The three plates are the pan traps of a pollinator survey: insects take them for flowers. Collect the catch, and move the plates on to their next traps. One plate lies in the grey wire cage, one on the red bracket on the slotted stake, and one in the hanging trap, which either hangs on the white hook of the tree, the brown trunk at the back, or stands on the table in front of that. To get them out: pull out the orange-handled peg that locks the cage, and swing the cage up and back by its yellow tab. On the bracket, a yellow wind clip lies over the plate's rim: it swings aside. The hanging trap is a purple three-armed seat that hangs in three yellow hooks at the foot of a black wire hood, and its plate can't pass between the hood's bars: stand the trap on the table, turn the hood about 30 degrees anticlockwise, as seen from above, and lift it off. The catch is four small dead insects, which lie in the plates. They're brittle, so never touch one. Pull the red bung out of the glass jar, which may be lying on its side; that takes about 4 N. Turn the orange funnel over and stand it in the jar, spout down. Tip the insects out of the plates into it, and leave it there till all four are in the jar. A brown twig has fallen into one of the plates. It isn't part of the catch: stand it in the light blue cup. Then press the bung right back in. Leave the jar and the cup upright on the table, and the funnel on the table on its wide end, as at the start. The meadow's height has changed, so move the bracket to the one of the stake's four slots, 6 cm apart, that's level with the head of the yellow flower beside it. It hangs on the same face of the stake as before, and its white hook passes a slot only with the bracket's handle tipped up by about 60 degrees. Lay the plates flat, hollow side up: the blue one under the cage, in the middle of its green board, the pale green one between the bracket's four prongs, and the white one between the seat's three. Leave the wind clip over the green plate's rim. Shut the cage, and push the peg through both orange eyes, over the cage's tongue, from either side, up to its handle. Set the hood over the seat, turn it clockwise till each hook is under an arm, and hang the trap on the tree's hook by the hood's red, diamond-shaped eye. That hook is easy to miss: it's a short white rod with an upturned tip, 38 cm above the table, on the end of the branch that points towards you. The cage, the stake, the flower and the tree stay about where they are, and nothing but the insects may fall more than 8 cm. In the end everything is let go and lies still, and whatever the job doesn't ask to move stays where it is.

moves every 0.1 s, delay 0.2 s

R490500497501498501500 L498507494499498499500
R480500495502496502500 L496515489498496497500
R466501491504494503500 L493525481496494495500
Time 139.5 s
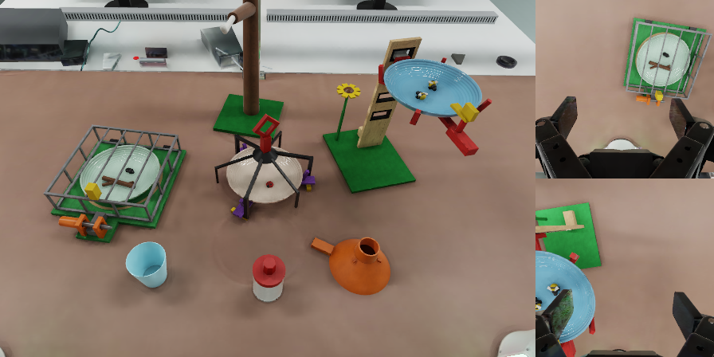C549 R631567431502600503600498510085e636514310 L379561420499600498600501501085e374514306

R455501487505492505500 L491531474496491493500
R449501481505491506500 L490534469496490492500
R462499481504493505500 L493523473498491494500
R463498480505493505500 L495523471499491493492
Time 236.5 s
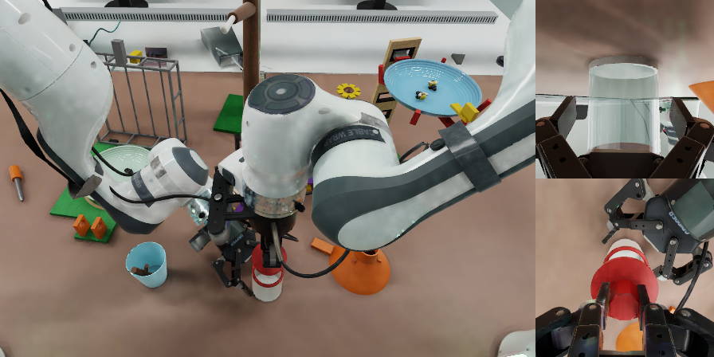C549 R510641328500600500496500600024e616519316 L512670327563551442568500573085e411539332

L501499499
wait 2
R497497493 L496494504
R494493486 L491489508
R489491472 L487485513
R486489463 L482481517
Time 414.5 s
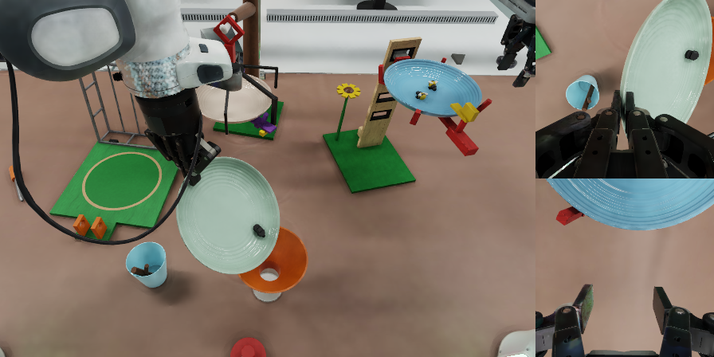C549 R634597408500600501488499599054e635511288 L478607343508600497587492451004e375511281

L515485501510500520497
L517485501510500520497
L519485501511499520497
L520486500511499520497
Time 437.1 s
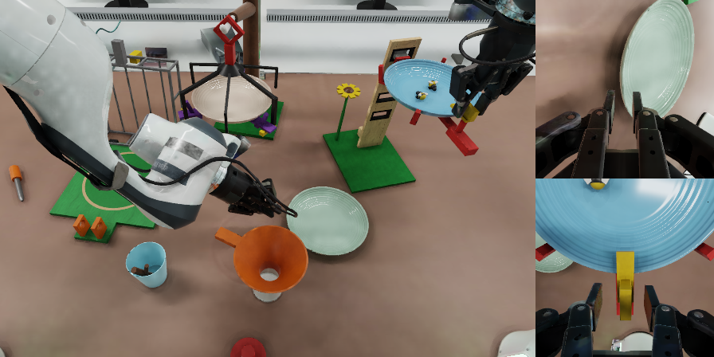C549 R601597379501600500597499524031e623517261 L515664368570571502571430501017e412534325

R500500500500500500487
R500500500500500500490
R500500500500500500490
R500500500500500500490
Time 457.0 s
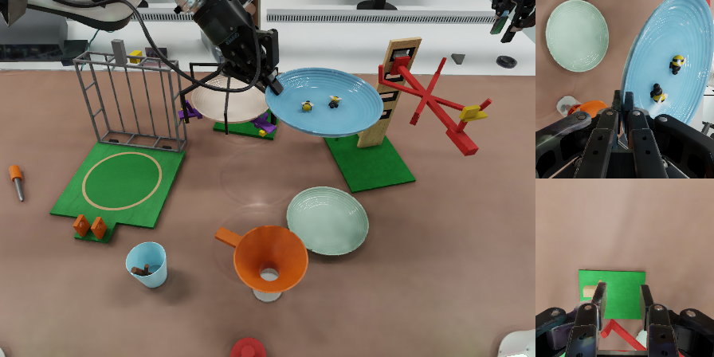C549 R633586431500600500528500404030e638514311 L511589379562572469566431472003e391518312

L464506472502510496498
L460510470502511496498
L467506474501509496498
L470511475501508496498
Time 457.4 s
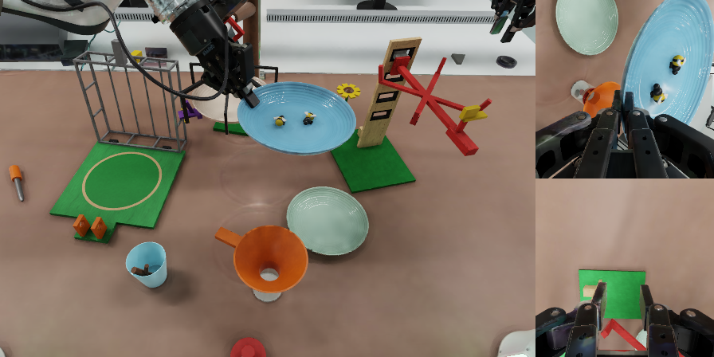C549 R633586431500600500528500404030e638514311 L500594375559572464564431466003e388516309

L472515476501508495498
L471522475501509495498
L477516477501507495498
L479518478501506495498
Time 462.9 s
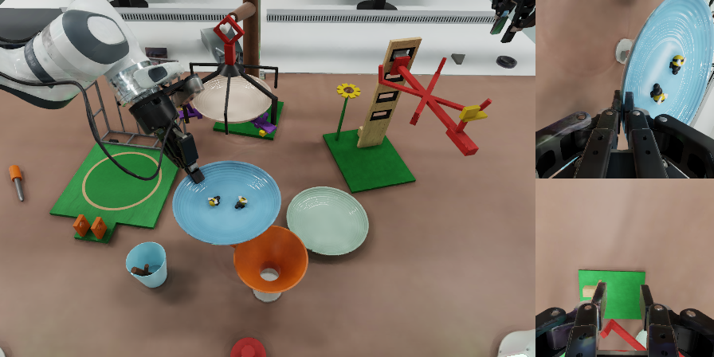C549 R633586431500600499528499404030e638514311 L475629362552571452552429452003e386516310

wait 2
L502498501502501502498
L502496501505501504498
L502490501511503508498
L501484500515504513498
L499480498517503516498
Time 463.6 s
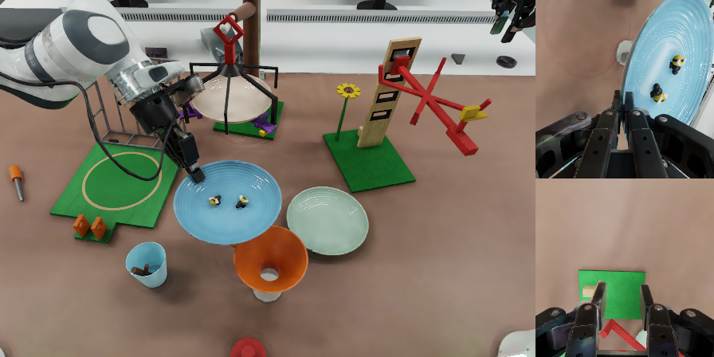C549 R633586430500600499528499404030e638514311 L476629362551572453552431450003e386516308

L499477497516501517498
L498479497514500516498
L496483497512499515498
L496487498511499514498
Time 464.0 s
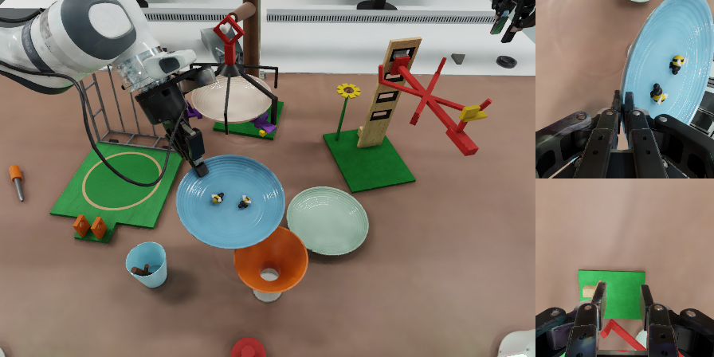C549 R633586430500600499528499404030e638514311 L478623362541583463557445439003e386514301

L497489499511499513498
L498489499511499513498
L500488499511499513498
L501486499511499513498
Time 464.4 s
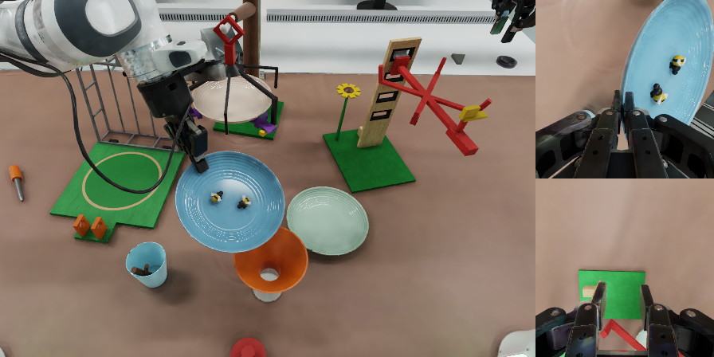C549 R633586430500600499528499404030e638514311 L478619360531591471562458434003e386512294

L503484500511499512498
L505482501511498511498
L505482502511498511498
L506481501511498512498
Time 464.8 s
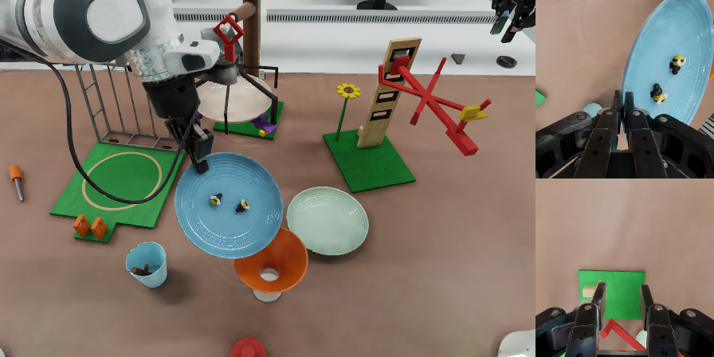C549 R633586430500600499528499404030e638514311 L479616358521596480566471430003e387512289

L506481500511499512498
L507480499511499512498
L507479498511499512498
L507478497512498513498
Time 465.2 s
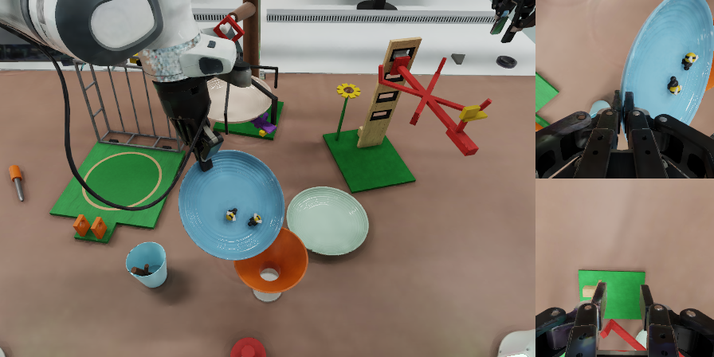C549 R633586430500600499528499404030e638514311 L481613356512599490568484428003e387512287

L508477496512498514498
L510476495513498515498
L513475494514498515498
L517476494514498515498
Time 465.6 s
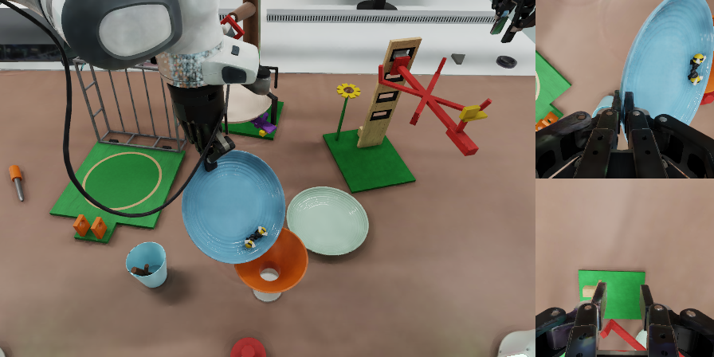C549 R633586430500600499528499404030e638514311 L483609353500600500569500427003e388512285

L520478495514498515498
L523481496513497514498
L526484497513497514498
L528485497513497513498
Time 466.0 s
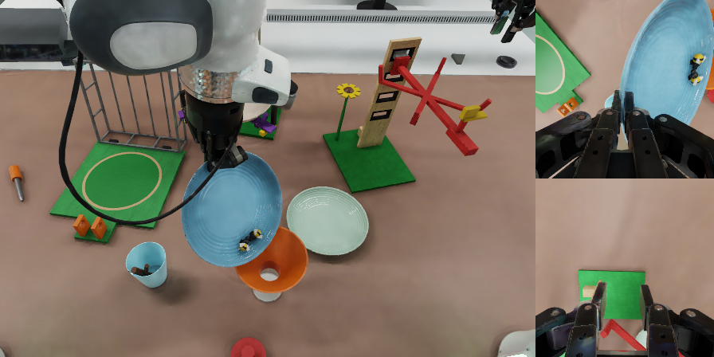C549 R633586430500600499528499404030e638514311 L485603347485598515566522428003e390512285

L529486498512497513498
L525490502509497509498
L524491504508496507498
L520493507508496506498
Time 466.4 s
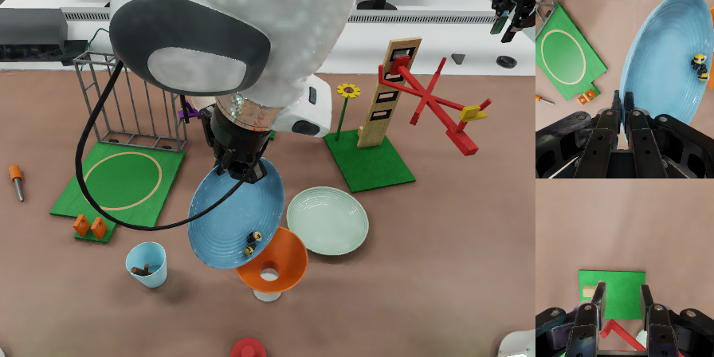C549 R633586431500600500528500404030e638514311 L490598342471592528562540432003e396514293

L518492507508496507498
L517492506508497506498
L516493507507497504498
L516494508507497504498
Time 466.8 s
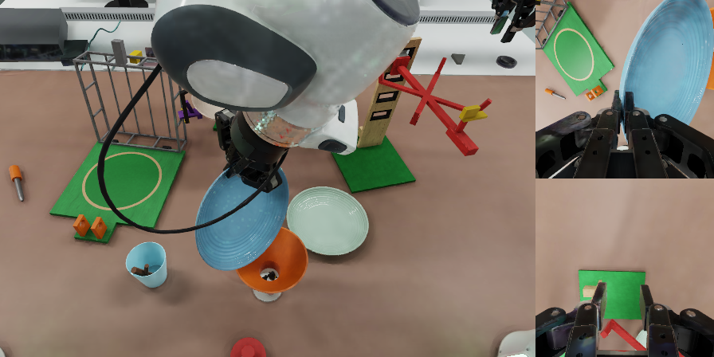C549 R633586431500600500528500404030e638514311 L494597340465588532558548434003e402517299

L514494509507496504498
L514495508508496504498
L515496508507496504498
L513498510506496502498
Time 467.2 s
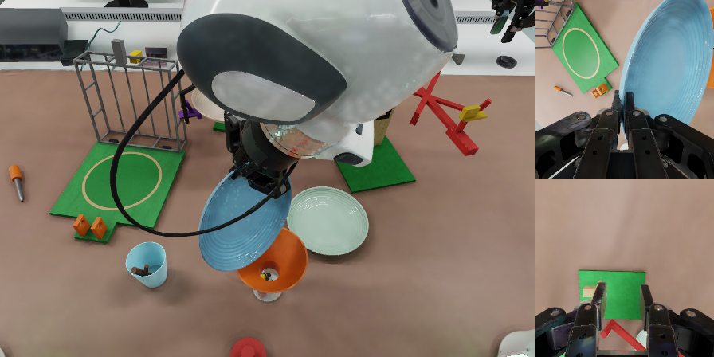C549 R633586431500600500528500404030e638514311 L496595338461585536556552436003e406519302

L511499512505496501498
L509499515505496501498
L507498516505496501498
L507497515505496501498
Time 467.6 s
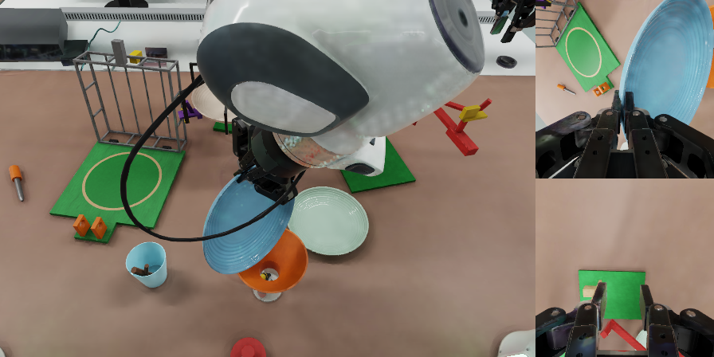C549 R633586431500600500528500404030e638514311 L498595336460584537555554437003e409521303

L507498515505496500498
L507498514505497500498
L507498514505497500498
L507498514505497500498
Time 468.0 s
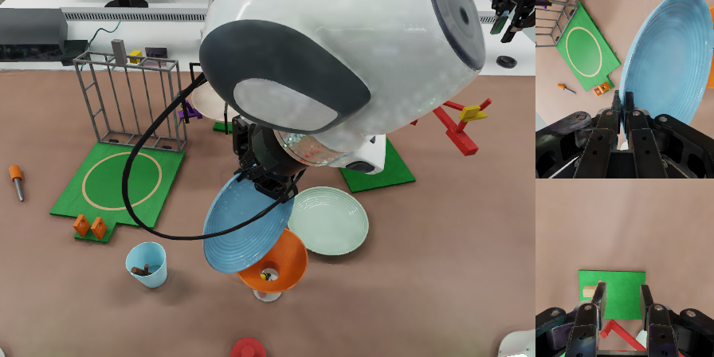C549 R633586431500600500528500404030e638514311 L498595337459584537555555437003e409522303

L507498514505497500498
L507498514505497500498
L507498514505497500498
L506499512504497501498
L505501507502497501498
L503502503
L502501502
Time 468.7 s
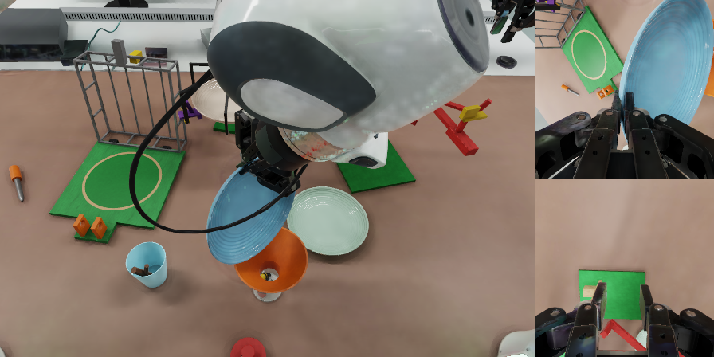C549 R633586431500600500528500404030e638514311 L498594339459582539556557440003e410522304

L501499502
L500498502
L500498502
L500498502
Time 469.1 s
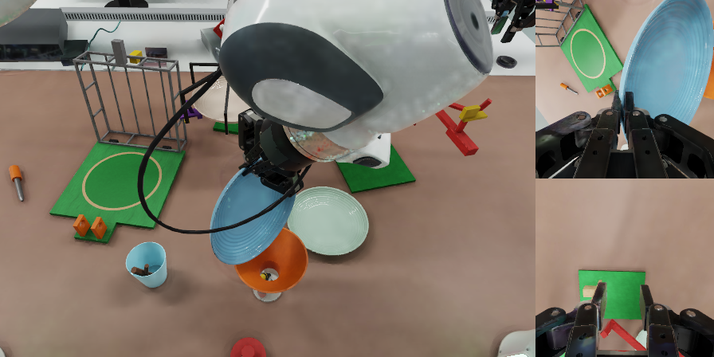C549 R633586431500600500528500404030e638514311 L499595340458582538557557440003e412524305

L499498502
L499498502
L499499502
L499499502
L499499502
L496498505499500498498
L493497508496500495498
L485496516491500490498
L476495520486500485498
L462493525485500482498
L450492527488499482498
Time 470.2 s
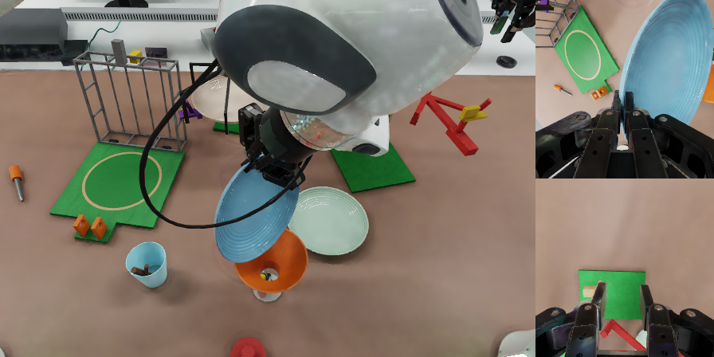C549 R633586431500600500528500404030e638514311 L500595342462586533560551438003e409522305

L451494521493499486498
L448497518497496488498
L449500516498494488498
L448502517498493487498
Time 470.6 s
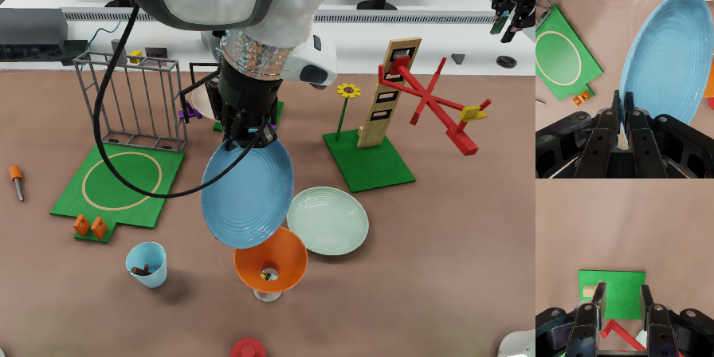C549 R633586431500600500528500404030e638514311 L491593351477596518569529434003e395515296

L458502515499495489498
L456500517499494489498
L456499516498493488498
L453498519497492486498
